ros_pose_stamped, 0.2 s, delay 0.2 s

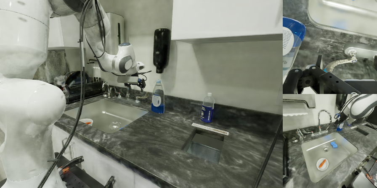R 678 123 147, 45 9 -89, -21 98 -1, 88. Camera -100 -441 395, 80 54 -27, 56 -83 0
pose: {position: {x: 0.6783, y: 0.1226, z: 0.1471}, orientation: {x: -0.102, y: 0.966, z: 0.021, w: 0.235}}
gripper: {position: 0.0876}

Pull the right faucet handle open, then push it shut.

pose: {position: {x: 0.6711, y: 0.1141, z: 0.1475}, orientation: {x: -0.085, y: 0.969, z: 0.020, w: 0.231}}
gripper: {position: 0.0875}
